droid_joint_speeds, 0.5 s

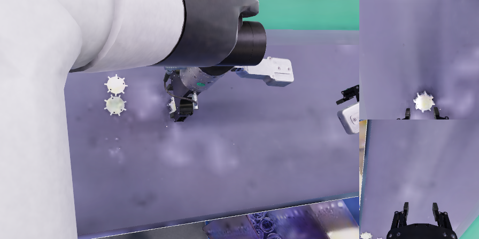R joints 120 89 -134 -118 -4 12 75, 286 -369 100, 0 0 -100, 95 30 0, 50. L joints -101 -2 131 -83 -83 49 -20, 355 -28 34, 0 -1 -100, -100 4 0, 49. Camera 166 185 697, 21 -30 -93, -15 -95 28

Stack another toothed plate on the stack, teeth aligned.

[0.00, 0.00, 0.00, 0.00, 0.00, 0.00, 0.00, 0.30, -0.11, 0.16, 0.21, -0.09, 1.18, -0.84, -0.69, 0.29]
